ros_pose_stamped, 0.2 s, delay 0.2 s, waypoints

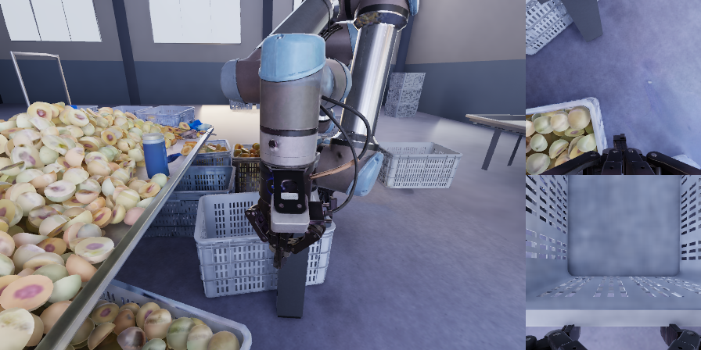R -147 33 246, 0 -1 -100, 23 -97 1, 88. L 50 656 520, 1 1 -100, -89 46 -1, 0. Camera 62 991 804, 5 -92 -38, -100 -6 1
right_pose: {position: {x: -0.1475, y: 0.0327, z: 0.2465}, orientation: {x: 0.993, y: 0.115, z: -0.001, w: 0.003}}
right_gripper: {position: 0.0876}
left_pose: {position: {x: 0.0501, y: 0.6562, z: 0.5200}, orientation: {x: -0.519, y: 0.855, z: 0.000, w: 0.006}}
left_gripper: {position: 0.0000}

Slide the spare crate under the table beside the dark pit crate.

right_pose: {position: {x: -0.0189, y: 0.0606, z: 0.2465}, orientation: {x: 0.992, y: 0.127, z: 0.000, w: 0.002}}
left_pose: {position: {x: 0.0505, y: 0.6563, z: 0.5202}, orientation: {x: -0.520, y: 0.854, z: 0.001, w: 0.008}}
